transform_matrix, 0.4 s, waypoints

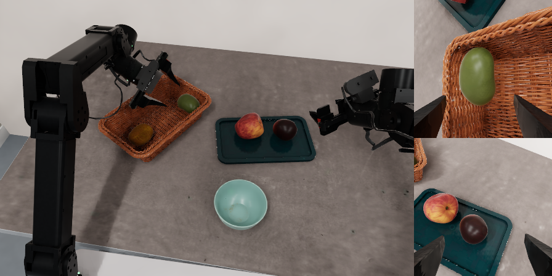R 423 -208 183, 66 48 -59, 58 -81 -1, 77. L 510 192 98, 19 -65 -74, -68 46 -58, 64. Camera -135 -2 722, 62 8 -78, 13 -99 0
right matrix: 0.478 0.585 0.655 0.423 0.337 -0.811 0.477 -0.208 0.811 -0.007 -0.585 0.183; gripper: 0.077
left matrix: -0.712 -0.676 0.191 0.510 -0.609 0.459 -0.647 0.192 0.349 -0.577 -0.739 0.098; gripper: 0.064

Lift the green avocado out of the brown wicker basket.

right matrix: 0.478 0.584 0.656 0.424 0.337 -0.811 0.477 -0.208 0.811 -0.007 -0.585 0.183; gripper: 0.078
left matrix: -0.706 -0.677 0.208 0.530 -0.614 0.437 -0.658 0.148 0.354 -0.592 -0.724 0.042; gripper: 0.063
